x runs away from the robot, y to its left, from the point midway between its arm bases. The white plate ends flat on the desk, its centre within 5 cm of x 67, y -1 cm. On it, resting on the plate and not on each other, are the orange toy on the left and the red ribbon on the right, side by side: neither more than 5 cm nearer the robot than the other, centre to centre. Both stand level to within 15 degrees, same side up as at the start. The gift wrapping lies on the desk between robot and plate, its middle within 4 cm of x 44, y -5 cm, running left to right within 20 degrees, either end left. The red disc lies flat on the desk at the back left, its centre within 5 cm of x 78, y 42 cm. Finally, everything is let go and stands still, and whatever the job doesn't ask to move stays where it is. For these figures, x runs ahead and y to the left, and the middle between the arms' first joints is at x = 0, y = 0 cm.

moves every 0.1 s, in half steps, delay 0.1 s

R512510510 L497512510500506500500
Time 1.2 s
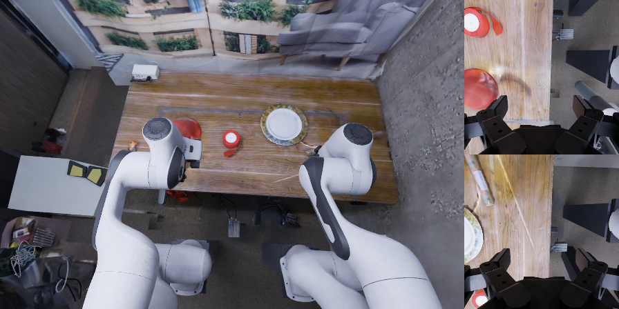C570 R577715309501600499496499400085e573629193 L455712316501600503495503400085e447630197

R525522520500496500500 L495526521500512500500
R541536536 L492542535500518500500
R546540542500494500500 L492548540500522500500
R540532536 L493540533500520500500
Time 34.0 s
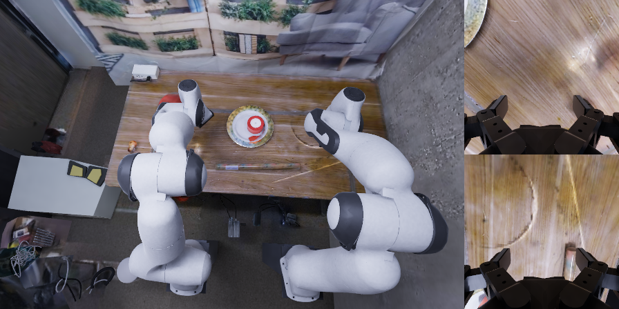C570 R599747360500600499505499400084e578628257 L454771388499600500432499427085e454644289

L455500487501494497500
L421502483502490499500
L449500490
L466500489500496500500
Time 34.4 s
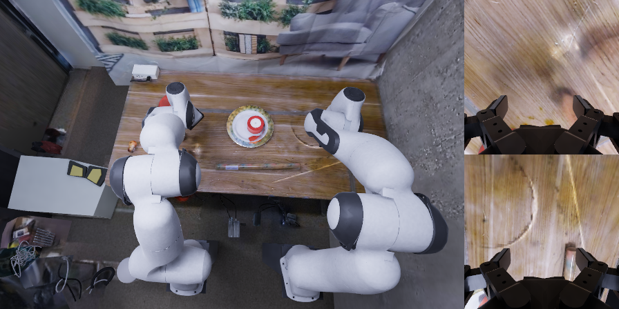C570 R599747360500600499505499400084e578628257 L443771386499600500435500424085e451643288

L455500487499494498500
L423500482499490498500
L451498489
L467498491500496500500
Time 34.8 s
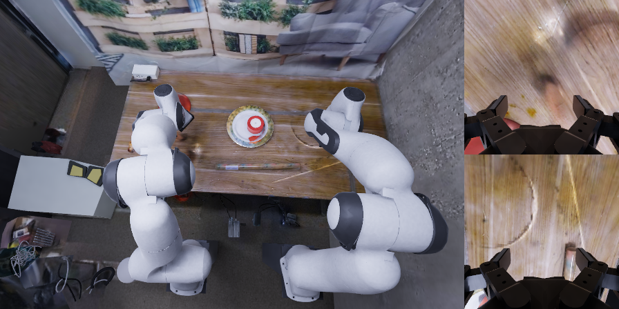C570 R599747360500600499505499400084e578628257 L432771383500600500439500421085e447642287

L455502489500492500500
L423502482500490500500
L450500487
L464500490502496499500
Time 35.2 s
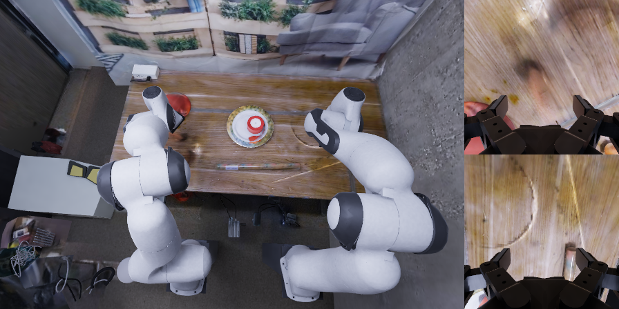C570 R599747360500600499505499400084e578628257 L421771381500600499443499418085e444642287

L453500490502492499500
L423502482502490499500
L451500489
L463502493500496500500
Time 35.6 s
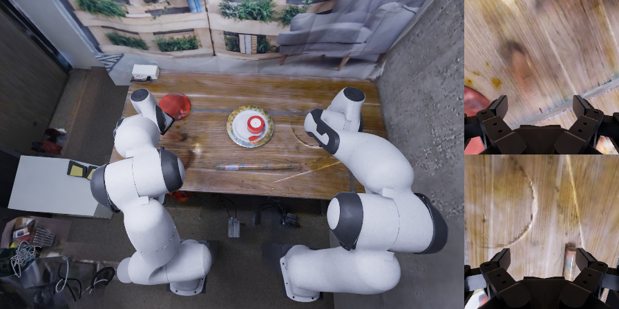C570 R599747360500600499505499400084e578628257 L409771378500600500447500415085e441642286

L454502492500492500500
L423502484500490500500
L451500491
L464500495499496498500
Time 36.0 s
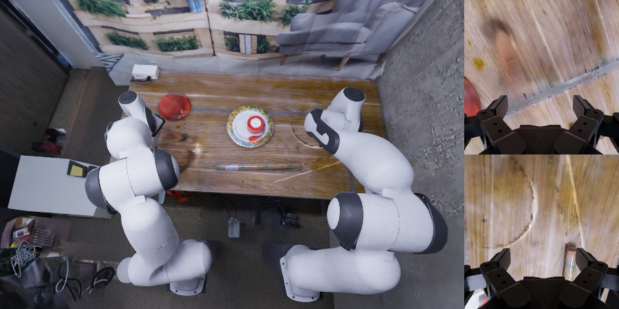C570 R599747360500600499505499400084e578628257 L398772376499600500452500412085e437643286

L454502492499492498500
L423504484500490500500
L451502489
L464504495499496498500
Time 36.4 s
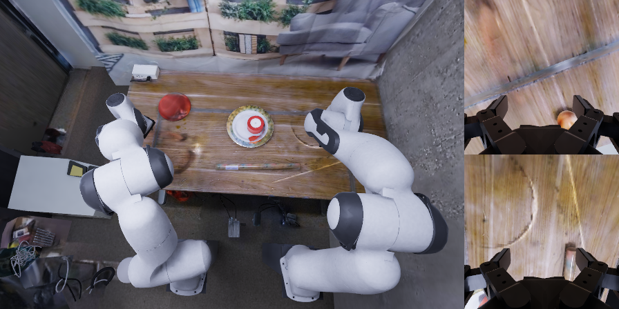C570 R599747360500600499505499400084e578628257 L387772374499600500456500410085e433644287

L452508493499492498500
L426510485500490500500
L451506491
L475506497502498499500
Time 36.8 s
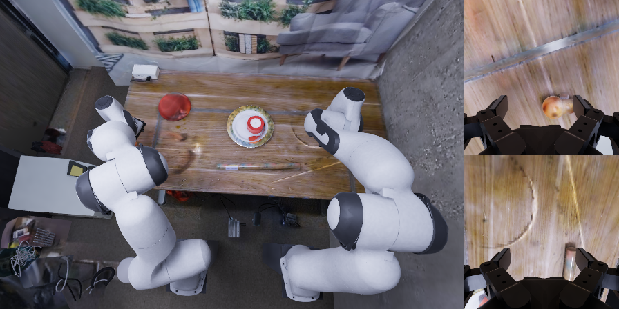C570 R599747360500600499505499400084e578628257 L377773371499600500461499408085e430646288

L474510499501496497500
L461512493
L468510495500496500500
L484506498
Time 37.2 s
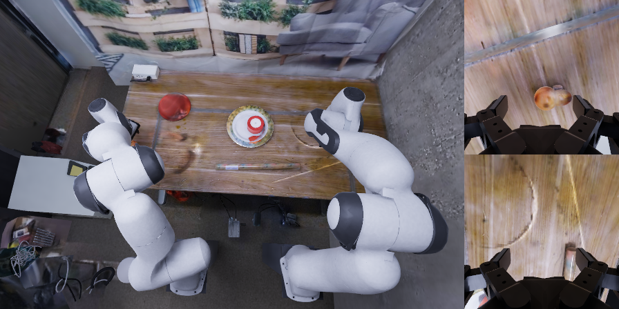C570 R599747360500600499505499400084e578628257 L371775370500600500463500407085e427648289

L491504499
L487504499
L487504499
L484504498500498500500
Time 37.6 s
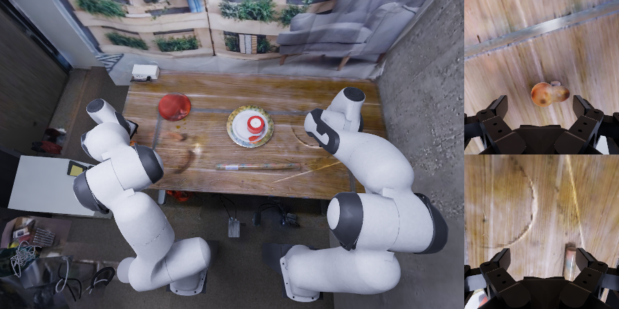C570 R599747360500600499505499400084e578628257 L369776370499600500464500407085e426649289

L484506498
L485504499502498499500
L491504499
L496502500
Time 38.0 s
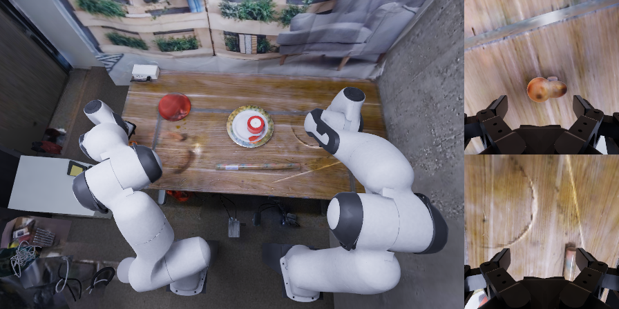C570 R599747360500600499505499400084e578628257 L366776369500600500465500406085e425650289

hold
hold
hold
hold
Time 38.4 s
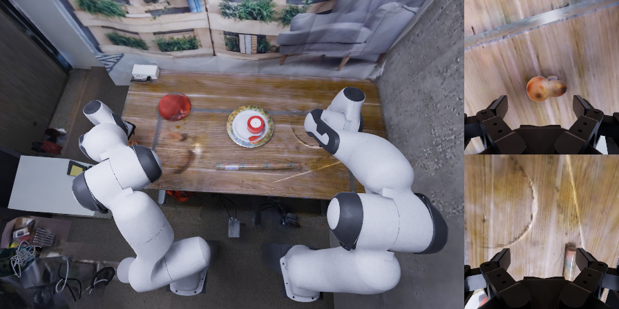C570 R599747360500600499505499400084e578628257 L366777370500600501465501406085e425650290

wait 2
L497510493500494500500
L497522486500488500500
L498532488498492501500
L500532496
L501526502
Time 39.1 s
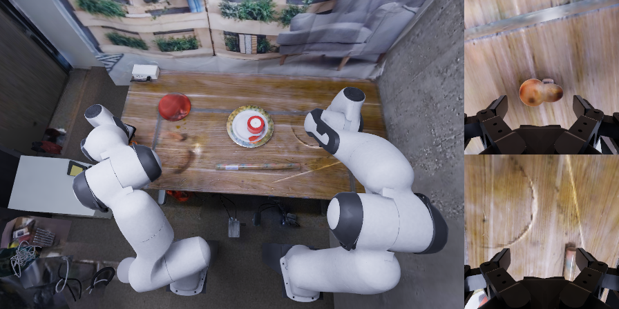C570 R599747360500600499505499400084e578628257 L365782368500600500470500405085e424652291

L501520502
L500514500
L501512502
L501514502
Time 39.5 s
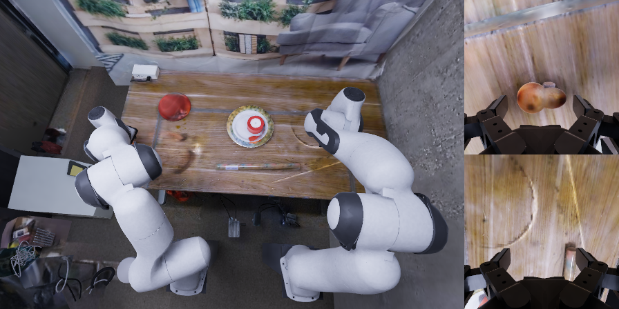C570 R599747360500600499505499400084e578628257 L365786367499600500470500405085e424654292

L501516502
L501512502
L500504500502500499460
L501498502502500499460
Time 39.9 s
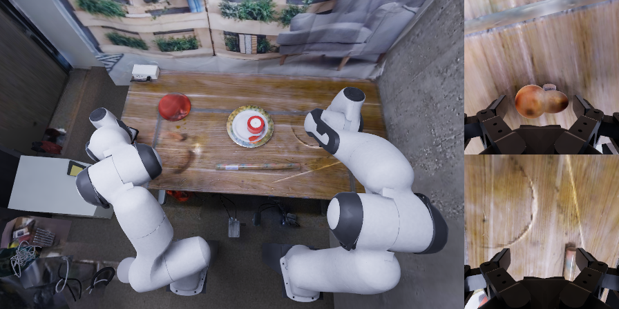C570 R599747360500600499505499400084e578628257 L365788368499600500470500405081e423655293

L502496499499500498460
L504496499499500498460
L502496499500500500460
L502498499500500500460
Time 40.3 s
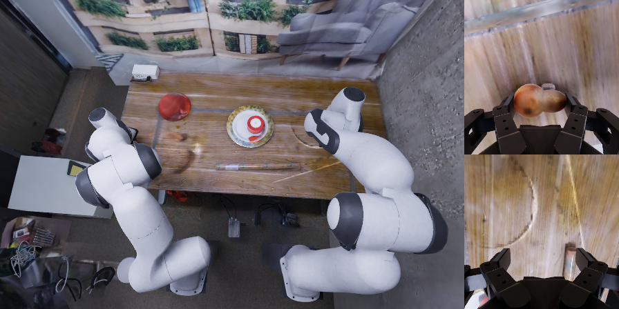C570 R599747360500600499505499400084e578628257 L365788368500600500470500405060e423655293

L502498499500500500460
L502498499500500500460
hold
hold
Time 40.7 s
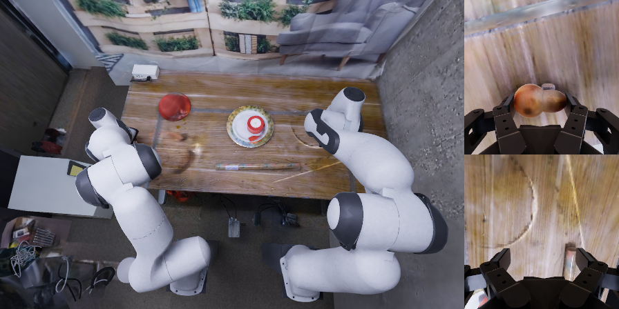C570 R599747360500600499505499400084e578628257 L365788368500600500470500405060e423654293

L500482500
L500466500
L504438499
L506426498
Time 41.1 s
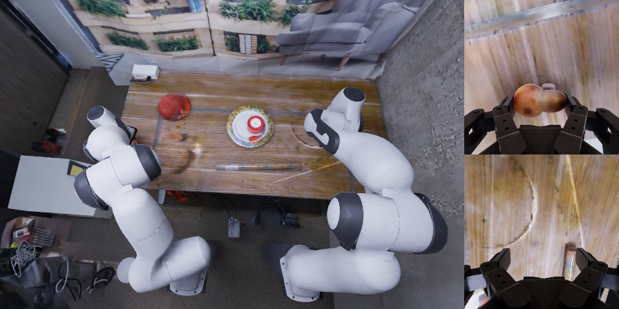C570 R599747360500600499505499400084e578628257 L365781368500600501470501405060e425651290

L534428504498496501490
L561440509498494501490
L578472513500494500490
L573492511500494500490
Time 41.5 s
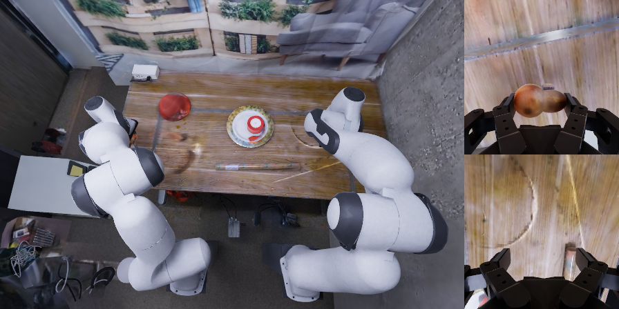C570 R599747360500600499505499400084e578628257 L377768370500600500473500404060e430644286

L563506508500494500490
L540502508
L544498509501496502490
L550500509501494502490
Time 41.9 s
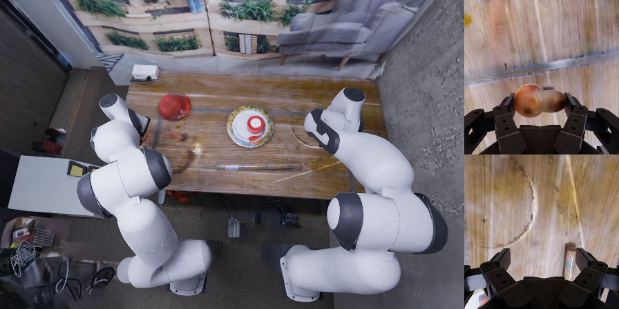C570 R599747360500600499505499400084e578628257 L386769372500600500476500403060e435642285

L574502515500494500490
L549502511
L537500507500496500490
L548500507501494502490
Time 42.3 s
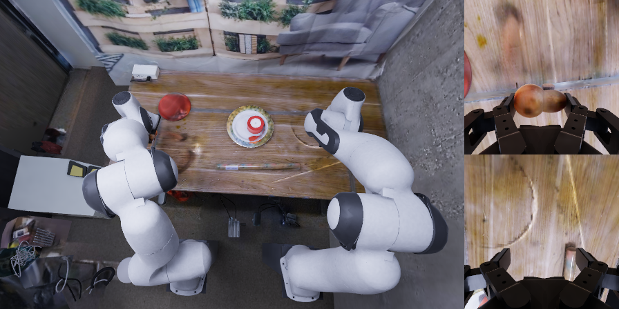C570 R599747360500600499505499400084e578628257 L398769374501600500480500402060e439641284

L576500514501494502490
L551500510
L537500507500496500490
L544500509500494500490
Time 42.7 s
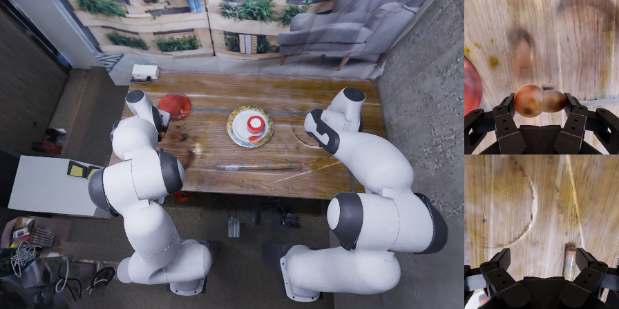C570 R599747360500600499505499400084e578628257 L409769376500600500483500401060e443640284

L576500514
L550502509500498500490
L537500507500494500490
L544500509500494500490
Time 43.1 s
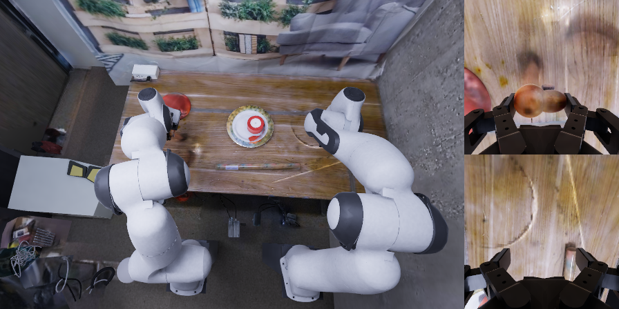C570 R599747360500600499505499400084e578628257 L420769378500600500486500401060e446640284

L579500515500494500490
L553502510
L536500510501496502490
L544502513501494502490
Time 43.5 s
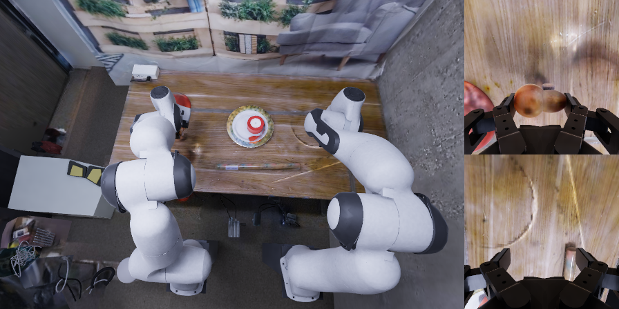C570 R599747360500600499505499400084e578628257 L432769380500600500490500401060e450640284

L575502518
L552504512500498500490
L536502510500494500490
L545500511500492500490
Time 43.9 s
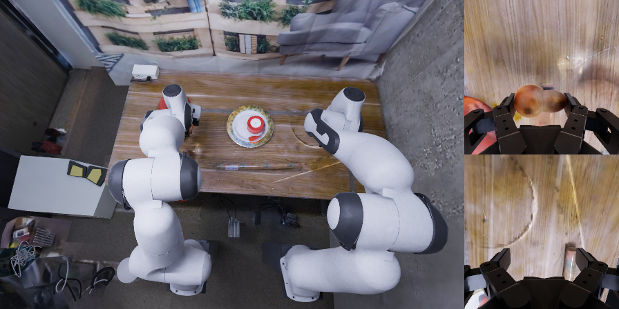C570 R599747360500600499505499400084e578628257 L443769383500600501493501400060e454641285

L577502516
L552504512
L537504512498496501490
L545500513498492501490
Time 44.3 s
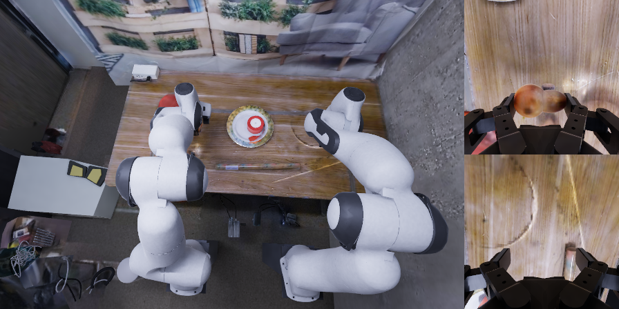C570 R599747360500600499505499400084e578628257 L454769385500600500496500400060e457642286

L577500518500494500490
L551504510
L536504510500496500490
L545502513500494500490
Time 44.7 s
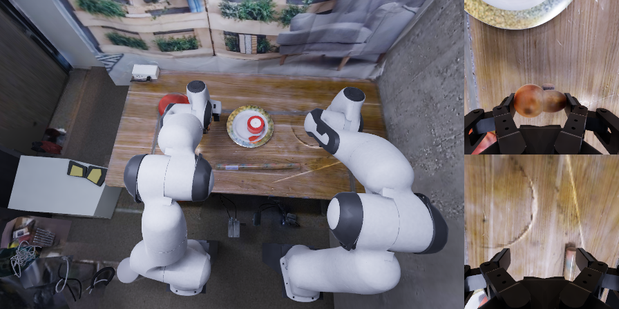C570 R599747360500600499505499400084e578628257 L465769387500600501499501400060e461643287

L577502518498494501490
L552504512
L537502514501496502490
L545500513500494500490
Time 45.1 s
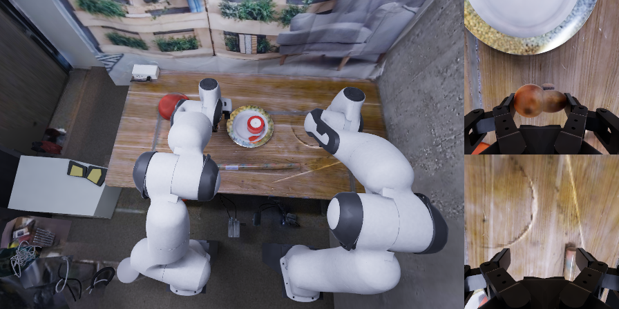C570 R599747360500600499505499400084e578628257 L477769389500600500503500400060e465646289

L576502514500494500490
L552506512
L537504514500496500490
L546500514500494500490
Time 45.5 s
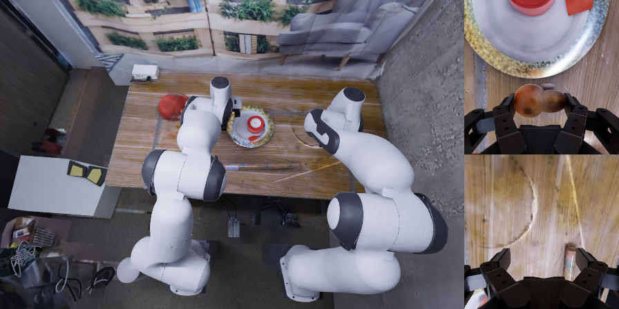C570 R599747360500600499505499400084e578628257 L488770392500600500506500400060e469649290

L577500516500494500490
L553504510
L540506510499496503490
L546504514500494500490
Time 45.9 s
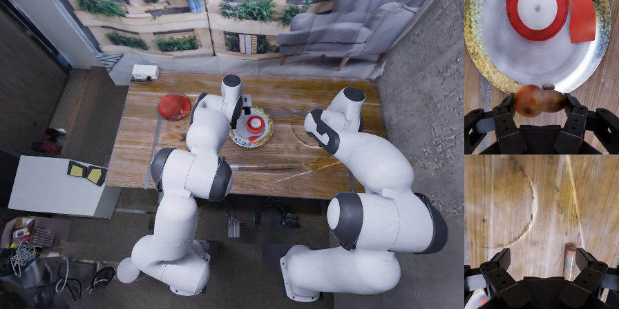C570 R599747360500600499505499400084e578628257 L500770393500600500510500400060e474652292

L572506515
L553528510500498500490
L521542509
L505538509
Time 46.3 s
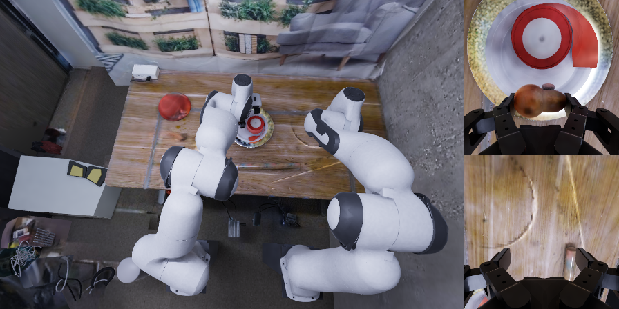C570 R599747360500600499505499400084e578628257 L510774395500600500512500401060e477656294

L507530506
L504524500
L501528502
L503526501
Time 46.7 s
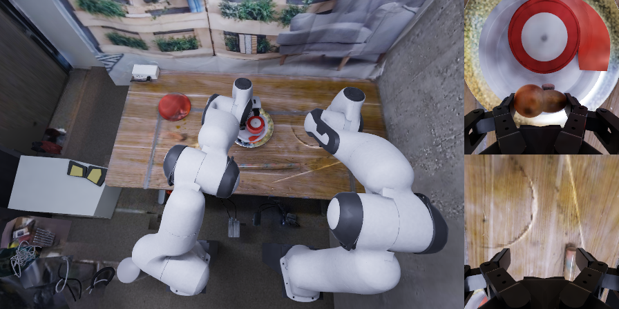C570 R599747360500600499505499400084e578628257 L510780396500600500512500401060e478660296

L503514503
L503510503
L501512504
L503518501
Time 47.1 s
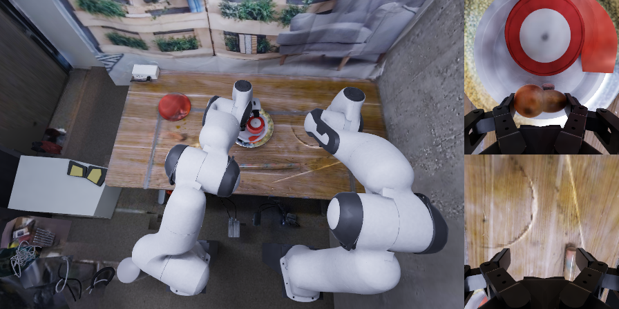C570 R599747360500600499505499400084e578628257 L510782396500600500512500401060e478662297

L503518503
L503512503
L503506503
L501504502
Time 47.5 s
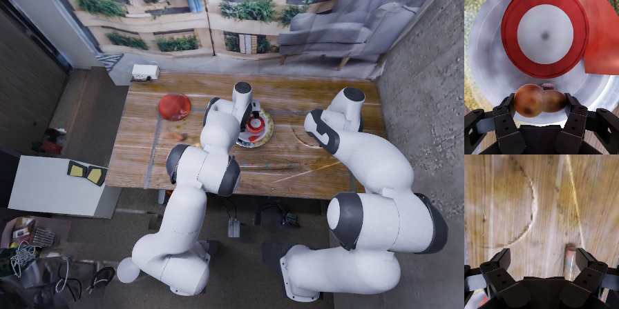C570 R599747360500600499505499400084e578628257 L511784396500600500512500401060e478663298

hold
hold
hold
hold
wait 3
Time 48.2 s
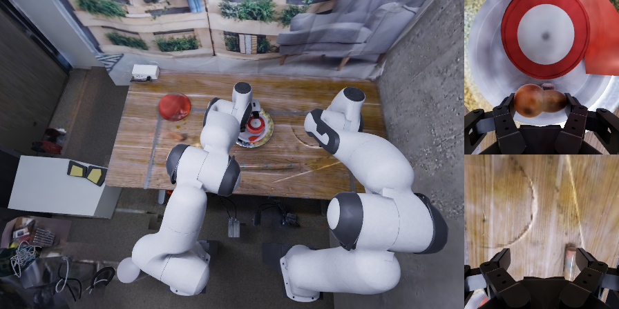C570 R599747360500600499505499400084e578628257 L511785396500600500512500401060e479663298

hold
L500502500
L500506500
L500508500
L501508502
L501502502500498500520
L500498500500498500520
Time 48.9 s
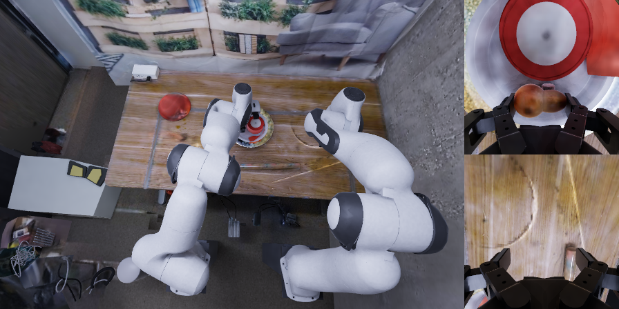C570 R599747360500600499505499400084e578628257 L511786396500600500512500401060e479664298

L499498498498500501520
L499498498498500501513
L499482498500500500505
L500468500
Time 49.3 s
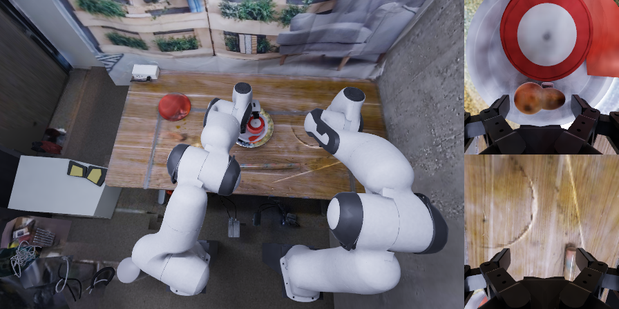C570 R599747360500600499505499400084e578628257 L511785396500600500512500401080e478663298

L499442496
L498428494
L491424478
L485428461
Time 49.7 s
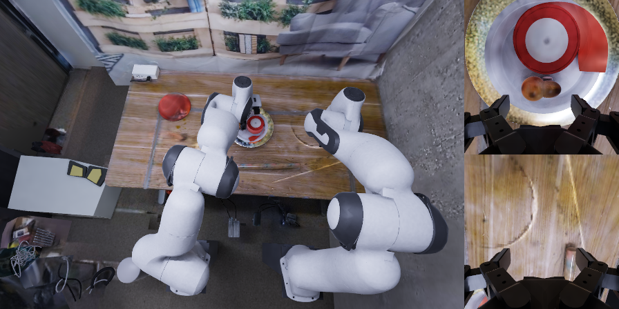C570 R599747360500600499505499400084e578628257 L511772396501600501512500401080e476656293

L481432451
L480430454
L486446463499500503505
L489460472499500503505
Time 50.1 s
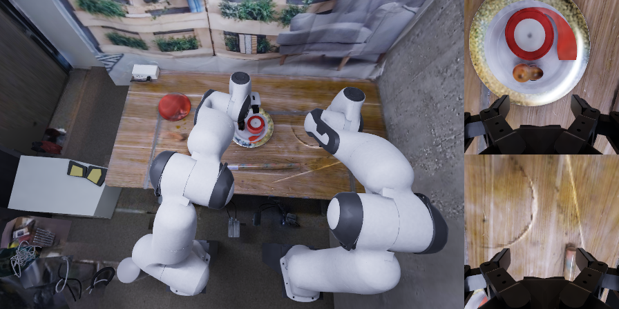C570 R599747360500600499505499400084e578628257 L507758387501600500512500401082e473646286

L495484487
L496496495
L497502497
hold
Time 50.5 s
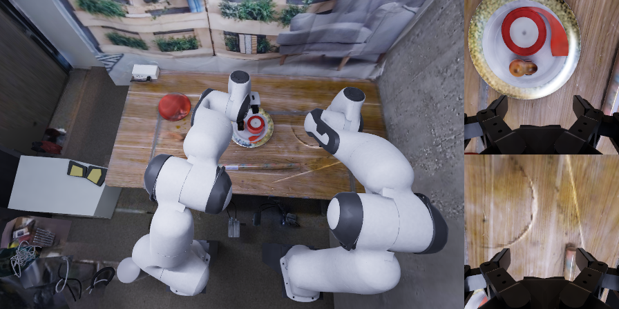C570 R599747360500600499505499400084e578628257 L507756386500600500512500401085e472643283

hold
hold
hold
hold
